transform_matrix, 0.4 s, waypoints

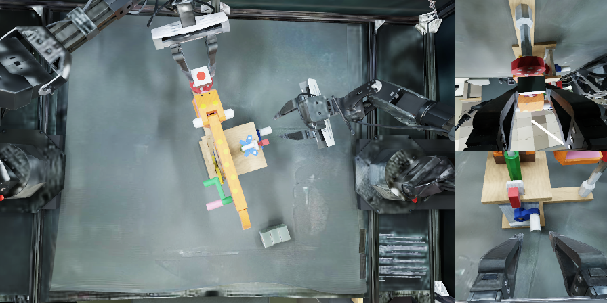R 110 -156 109, -23 75 -62, 96 28 -2, 36. L 213 29 163, -67 -22 -71, 29 -96 3, 36. Camera 10 10 846, 5 -6 -100, 1 -100 6
right matrix: -0.156 0.960 -0.233 0.110 0.596 0.280 0.753 -0.156 0.788 -0.021 -0.615 0.109; gripper: 0.036
left matrix: 0.688 0.285 -0.667 0.213 0.186 -0.958 -0.218 0.029 -0.701 0.026 -0.712 0.163; gripper: 0.036

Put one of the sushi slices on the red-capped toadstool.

right matrix: -0.155 0.959 -0.237 0.111 0.596 0.282 0.752 -0.156 0.788 -0.024 -0.615 0.109
left matrix: 0.689 0.278 -0.669 0.210 0.193 -0.961 -0.200 0.031 -0.698 0.008 -0.716 0.150; gripper: 0.000
